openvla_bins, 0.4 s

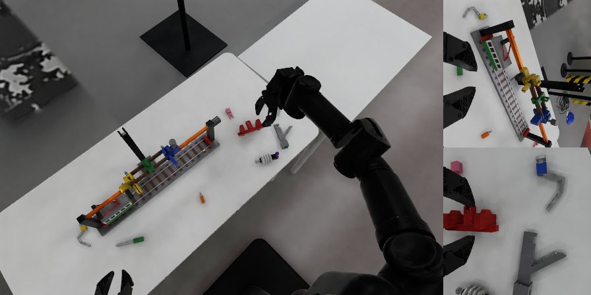R 158 -117 1110, -23 45 86, 35 86 -36, 44. L -271 335 709, -11 -54 84, 99 -12 5, 21. Camera 1053, 0 -39 -92

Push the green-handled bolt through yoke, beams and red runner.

126 132 135 128 128 128 135 128 128 128 128 128 128 66
